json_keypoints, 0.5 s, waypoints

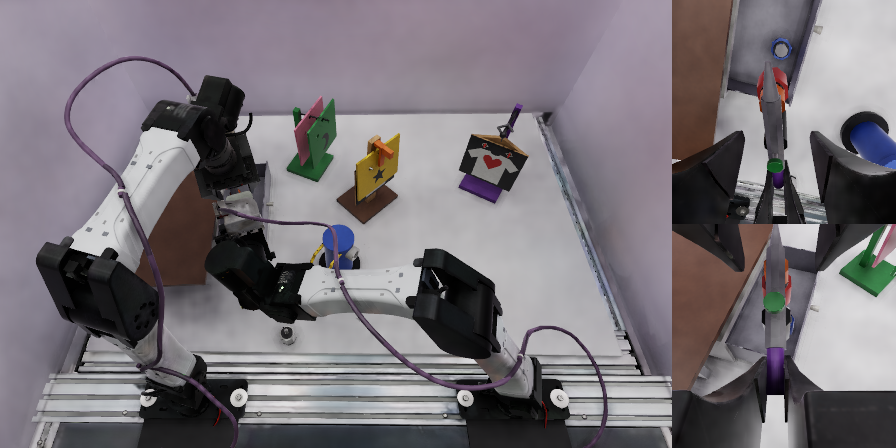R 278 205 169, 93 31 -21, 33 -94 3, 13. L 348 227 214, 43 12 -89, 32 -95 3, 56. Camera -133 7 827, 54 2 -84, 1 -100 -3
{"right": {"points": [166.8, 167.0, 194.2, 272.5, 220.2, 168.4, 283.2, 189.2, 169.3]}, "left": {"points": [295.9, 212.7, 321.3, 359.9, 190.6, 215.3, 335.8, 262.6, 212.9]}}

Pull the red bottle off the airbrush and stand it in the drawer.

{"right": {"points": [166.9, 167.3, 194.4, 274.7, 214.4, 168.7, 281.3, 195.5, 169.3]}, "left": {"points": [301.6, 213.4, 314.1, 364.3, 193.6, 206.9, 339.1, 264.9, 205.7]}}
